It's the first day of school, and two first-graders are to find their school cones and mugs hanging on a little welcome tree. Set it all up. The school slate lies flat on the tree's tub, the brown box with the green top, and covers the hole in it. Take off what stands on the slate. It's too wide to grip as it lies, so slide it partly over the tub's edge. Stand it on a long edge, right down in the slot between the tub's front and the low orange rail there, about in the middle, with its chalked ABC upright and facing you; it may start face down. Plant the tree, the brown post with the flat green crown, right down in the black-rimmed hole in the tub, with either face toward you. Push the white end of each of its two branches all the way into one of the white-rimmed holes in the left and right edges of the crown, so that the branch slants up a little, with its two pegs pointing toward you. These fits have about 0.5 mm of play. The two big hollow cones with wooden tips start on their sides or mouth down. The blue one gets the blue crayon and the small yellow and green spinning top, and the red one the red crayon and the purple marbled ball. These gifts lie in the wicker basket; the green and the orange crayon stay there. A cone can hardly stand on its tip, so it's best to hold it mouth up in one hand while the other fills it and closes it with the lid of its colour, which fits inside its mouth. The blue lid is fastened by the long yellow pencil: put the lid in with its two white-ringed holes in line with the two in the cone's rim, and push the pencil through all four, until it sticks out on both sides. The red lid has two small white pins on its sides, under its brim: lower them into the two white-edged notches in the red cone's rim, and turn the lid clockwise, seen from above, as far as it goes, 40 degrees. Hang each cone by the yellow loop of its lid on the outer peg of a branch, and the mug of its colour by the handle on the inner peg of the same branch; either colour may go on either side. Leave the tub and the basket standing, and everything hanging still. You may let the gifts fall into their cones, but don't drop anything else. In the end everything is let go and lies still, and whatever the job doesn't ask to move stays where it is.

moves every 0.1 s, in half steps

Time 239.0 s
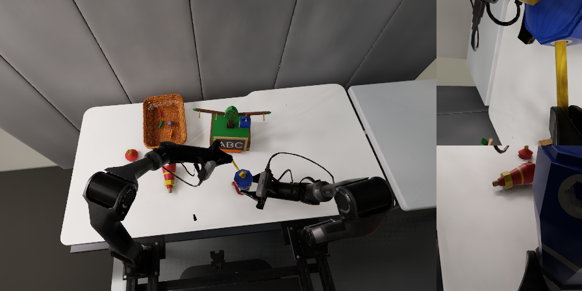C562 R517714321414542528530498595043 L508696341592538506465589472006

L509498487
L507498486
L509500487
L509498487
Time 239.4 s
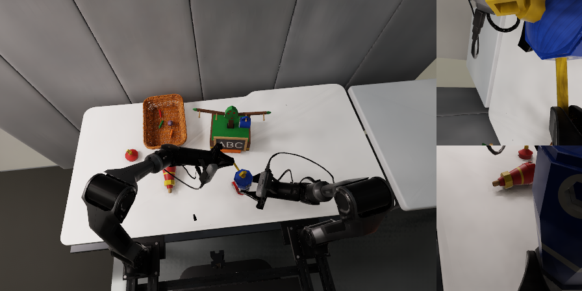C562 R517714321414542528530498595043 L510696338592539506465589472006

L509498487
L509500487
L509500485
L509500485
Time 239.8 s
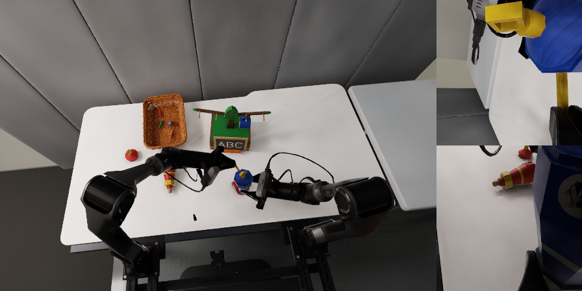C562 R517714321414542528530498595043 L511696336592539507465589472006

L509498485
L509498485
L511498485
L511498485
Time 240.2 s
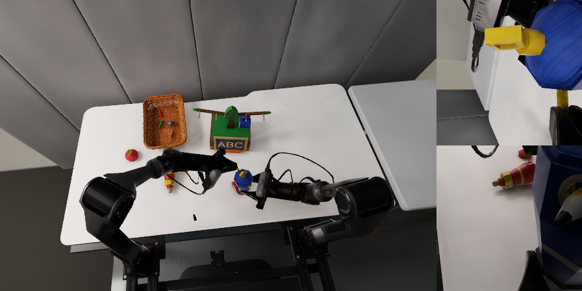C562 R517714321414542528530498595043 L512696333592539506464589473006

L507498490
L504500494
hold
hold
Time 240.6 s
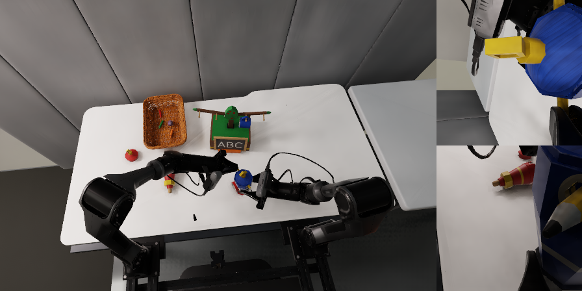C562 R517714321414542528530498595043 L513696332592539507465589473006

hold
hold
L502500500500500500519
L502500500500500500519
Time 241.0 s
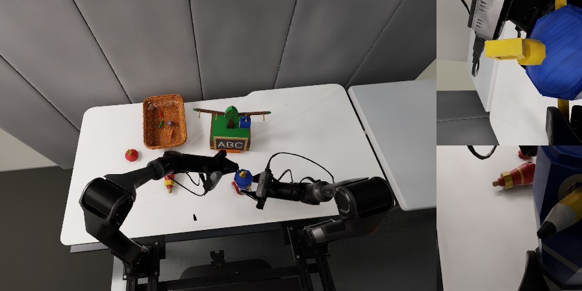C562 R517714321414542528530498595043 L513696332592538506465590473017

L500500500500500500513
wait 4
L496498502
L494498502
R502500500 L480492502
